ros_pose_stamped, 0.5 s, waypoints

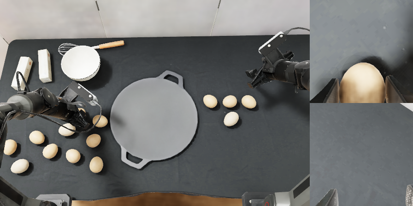R 446 -333 86, 56 24 -80, 59 -79 17, 59. L 311 262 26, 20 -16 -97, -63 -78 0, 42. Camera -2 -8 866, 38 2 -92, -1 -100 -2
right_pose: {position: {x: 0.4458, y: -0.3329, z: 0.0860}, orientation: {x: -0.892, y: -0.321, z: -0.318, w: 0.019}}
right_gripper: {position: 0.0595}
left_pose: {position: {x: 0.3107, y: 0.2620, z: 0.0264}, orientation: {x: 0.935, y: -0.331, z: 0.122, w: 0.042}}
left_gripper: {position: 0.0420}

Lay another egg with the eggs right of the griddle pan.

right_pose: {position: {x: 0.4491, y: -0.3323, z: 0.0874}, orientation: {x: -0.889, y: -0.325, z: -0.322, w: 0.013}}
right_gripper: {position: 0.0599}
left_pose: {position: {x: 0.3120, y: 0.2566, z: 0.0579}, orientation: {x: 0.932, y: -0.335, z: 0.131, w: 0.041}}
left_gripper: {position: 0.0338}
